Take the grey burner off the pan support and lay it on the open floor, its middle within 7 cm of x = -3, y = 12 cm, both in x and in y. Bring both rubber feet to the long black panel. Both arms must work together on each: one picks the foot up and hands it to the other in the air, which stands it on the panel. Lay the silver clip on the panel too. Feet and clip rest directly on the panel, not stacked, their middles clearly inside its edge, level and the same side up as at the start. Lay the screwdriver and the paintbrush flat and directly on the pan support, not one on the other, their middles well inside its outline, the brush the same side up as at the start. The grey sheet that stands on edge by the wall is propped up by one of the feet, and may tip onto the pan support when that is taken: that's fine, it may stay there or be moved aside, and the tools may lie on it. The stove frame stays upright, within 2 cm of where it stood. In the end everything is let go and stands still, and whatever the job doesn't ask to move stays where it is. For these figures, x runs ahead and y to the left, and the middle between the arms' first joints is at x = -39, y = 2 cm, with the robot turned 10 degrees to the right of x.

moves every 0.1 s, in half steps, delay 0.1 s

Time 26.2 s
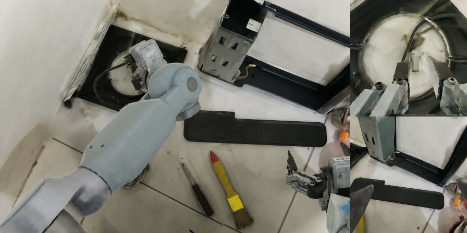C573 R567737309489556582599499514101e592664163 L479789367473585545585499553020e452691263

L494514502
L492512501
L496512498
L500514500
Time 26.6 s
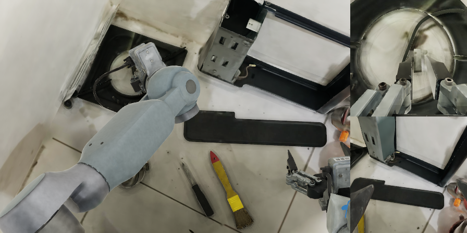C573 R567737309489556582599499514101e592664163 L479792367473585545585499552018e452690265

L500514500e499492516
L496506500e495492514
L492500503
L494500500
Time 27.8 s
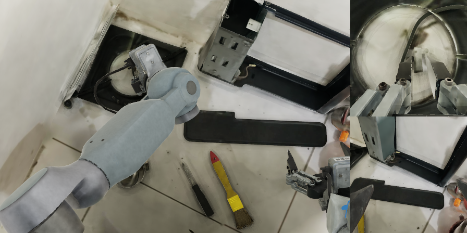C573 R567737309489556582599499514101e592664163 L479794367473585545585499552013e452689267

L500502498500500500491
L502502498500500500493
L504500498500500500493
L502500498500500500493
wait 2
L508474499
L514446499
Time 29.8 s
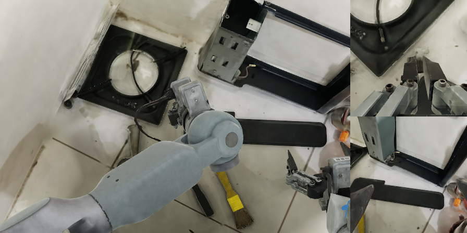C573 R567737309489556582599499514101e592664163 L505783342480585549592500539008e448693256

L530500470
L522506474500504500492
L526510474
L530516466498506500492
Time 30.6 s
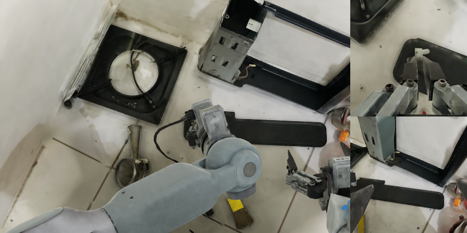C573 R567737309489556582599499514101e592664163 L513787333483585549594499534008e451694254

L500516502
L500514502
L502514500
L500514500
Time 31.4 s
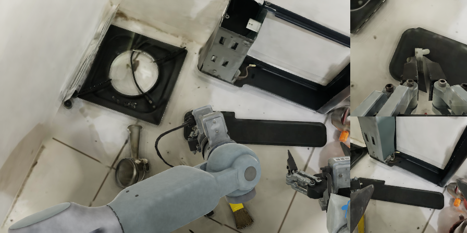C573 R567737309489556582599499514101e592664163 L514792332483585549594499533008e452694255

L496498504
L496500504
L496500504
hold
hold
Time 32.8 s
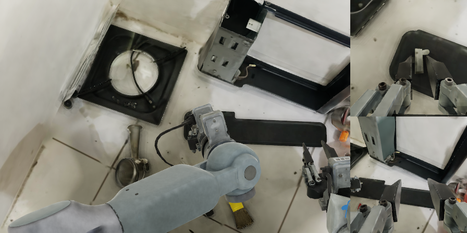C573 R567737309489556582599499514035e592664163 L513792333483585550594500533018e452694256

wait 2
R488514495496498498500 L500474500
R477528490492494499500 L500448500
R471536486490494499500 L494436504502494500500
R471536486490494497500e523508518 L486438507504490500500
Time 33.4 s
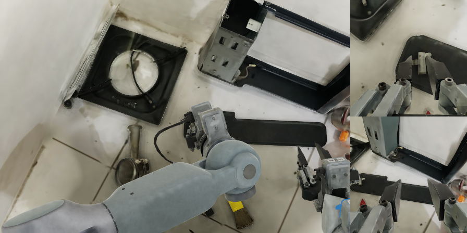C573 R563741308487560579598499517035e593665164 L512784333481585550594501535018e450693256

R469536486490494499500e528508520 L463460511506480502500
R469536486490492499500 L445478516508470505500
R471536486490494499500 L435492513507466508500
R471536486492494497500 L437498511507466508500
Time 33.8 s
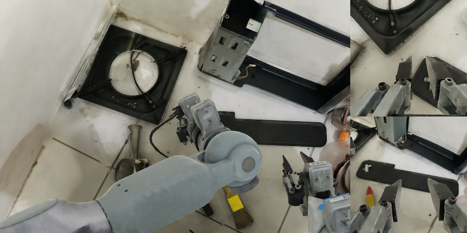C573 R558747305485565574598499521035e596667167 L503778336470582550587501550018e449693257

R471536486492494497500 L433500511507466508500
R469538486490494499500e512514521 L433500511507466508500
R471536488490494499500e514516523 L433496513507466508500
R471536486490492497500 L435496515507468508500
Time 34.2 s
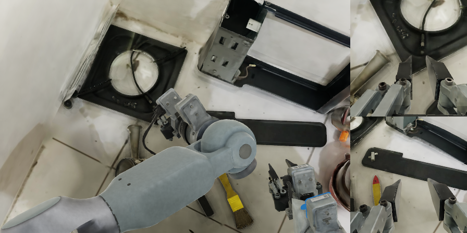C573 R551755302483571569597499526035e596670171 L487777339452576544570503572018e452693257

R471536484490494497500 L433496515506468506500
R471536486490494499500 L431498513504468506500
R471536486490494499500 L431500511504470504500
R471536486490494499500 L434510499502470500500
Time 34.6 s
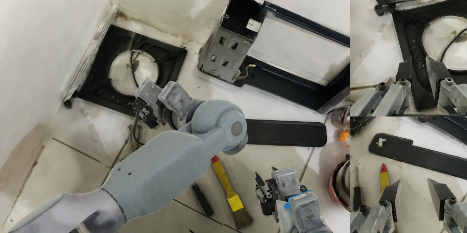C573 R545762299481576562595499530035e597674175 L473776343441572535552501585018e455693257

R469536486490494499500e510518527 L428506503502474502500
R469536486490494497500e512518529 L434506503500478500500
R471534486492492497500 L434508503500482496500
R469534486490492499500 L430508505497486492500
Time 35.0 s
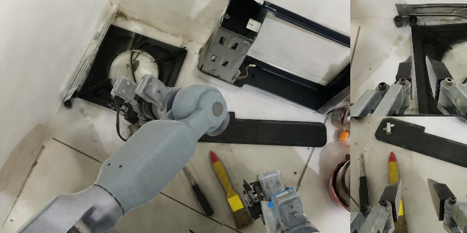C573 R540768297480580557594500534035e597677179 L460777344436572527539500592018e455694257

R473534486490494499500 L436510503497494488500
R477528492494496498500 L450508504497500486500
R481524489494496498500 L462508497497500488500
R489514493e515506519 L482504499498500494500
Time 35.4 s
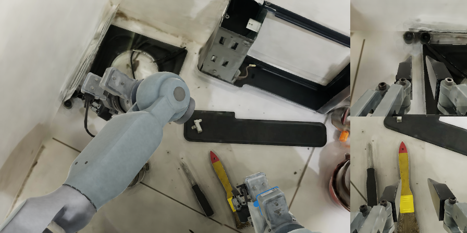C573 R535774294479583552593501537035e596680182 L448779344441577523535500593018e446693255

R490510497498498500500e520506521 L488506497498502494500
R492512497498496498500 L488508497497502492500
R490512495 L478506498498500494500
R494510496496498498500 L486506497
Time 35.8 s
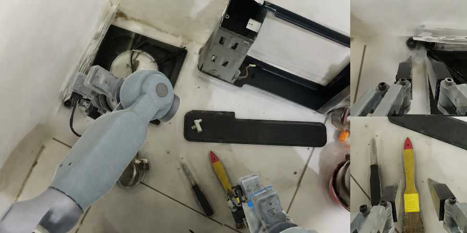C573 R533777293478584549592501539035e597681185 L444780344444580522536500593018e442693254

R494510496 L490504497500502494500
R492506499e513504517 L490506497498502494500
R492508495498498500500e517504519 L486504497498500496500
R494508498 L490506499498500496500
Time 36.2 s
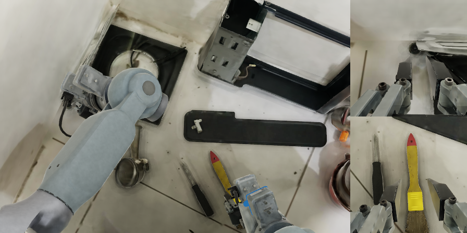C573 R532778293478585548592502540035e598682187 L440781344447582521537500593018e439692253

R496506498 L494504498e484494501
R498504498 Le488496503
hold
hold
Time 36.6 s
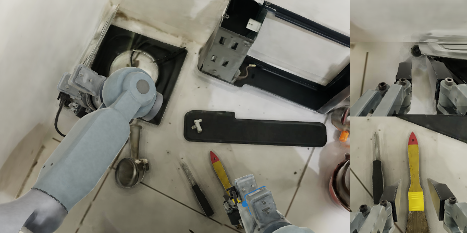C573 R532779292478585547592501540035e599682188 L439781344448583521537500593018e437692253

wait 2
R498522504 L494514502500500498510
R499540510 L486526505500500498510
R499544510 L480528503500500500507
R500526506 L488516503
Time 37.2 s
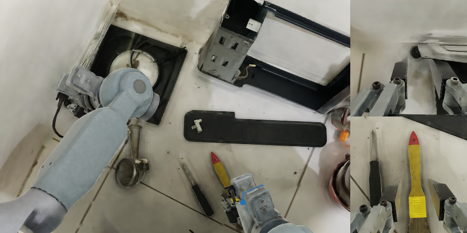C573 R531784294478585547592502540035e598684190 L438785345449583521537499593026e437692253

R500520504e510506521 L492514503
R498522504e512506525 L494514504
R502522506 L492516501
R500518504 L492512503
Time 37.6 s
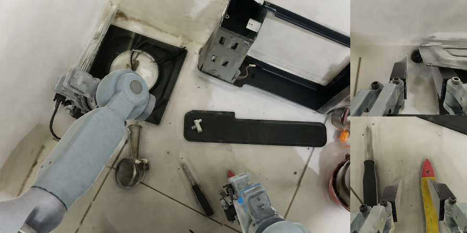C573 R531788295478585547592502540035e598685194 L436788345449583521537499593027e438691254

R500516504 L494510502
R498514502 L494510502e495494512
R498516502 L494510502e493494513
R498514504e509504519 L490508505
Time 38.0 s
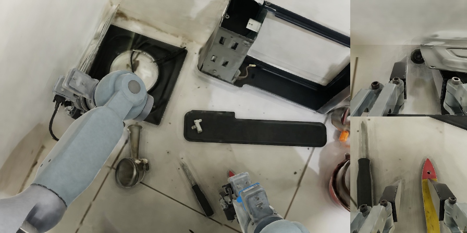C573 R530791296478585548592502540035e598686196 L435790346449583521537499593027e438691255

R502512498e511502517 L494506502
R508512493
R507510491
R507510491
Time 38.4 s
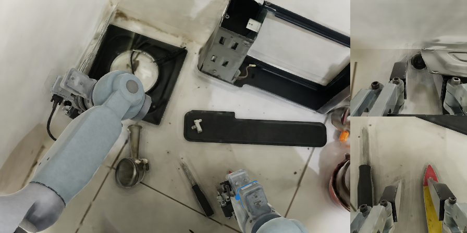C573 R529792298477584548592502540035e599687198 L434791346449583521537500593027e437691256

R507510489
R507510489
R507510489
R507510489
R506486494 L500500500500500500473
R504460496 L500500500500500500473
R515456487498500498500 L500500500500500500482
R528464476498500500500 L500500500500500500482
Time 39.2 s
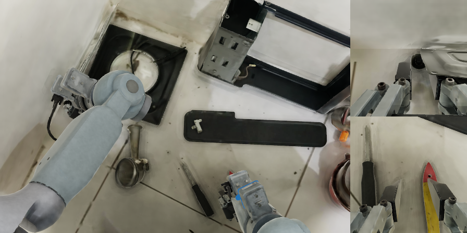C573 R530786296478586547591502540035e602685196 L434791346449583521537499593019e437691256

R541484459494500498500e549468488 L500500500500500500482
R541492457494498498500e552466492
R524494476
R516506477 Le491494509
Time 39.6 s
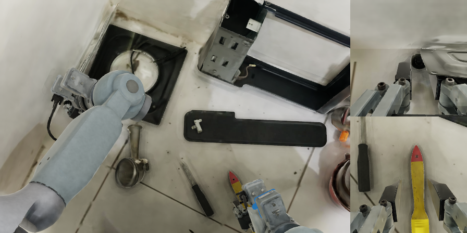C573 R538785289479588543591502541035e609680194 L434791346449583521537499593019e437691256

R520510478500500498500 Le489494509
R526516474e527486508
R515518489e521494518
R506520498
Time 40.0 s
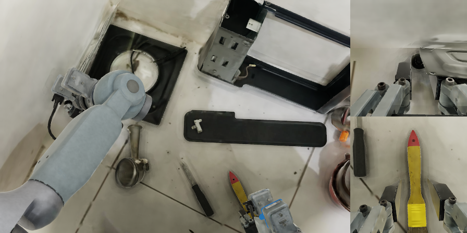C573 R541787284479588543591501541035e612678194 L434791346449583521537499593019e436690257

R500520500
R500518500
R500516500
R500514500e507502518
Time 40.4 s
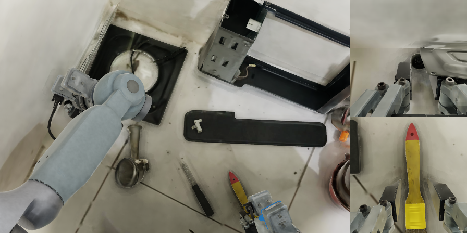C573 R541791284479588543591501541035e612678196 L434791346449583521537499593019e436690257

R500514500e510502521
R504512500 Le491494509
R502506500 Le491494509
hold
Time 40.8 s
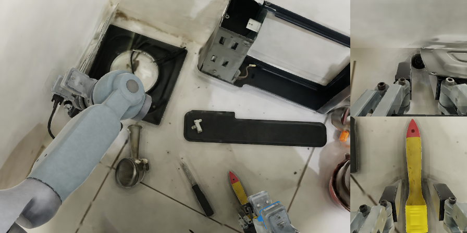C573 R541793284479588543591501541035e613679198 L434791346449583521537499593019e435689258

hold
hold
hold
R502500500498500500465
R502500500498500500465
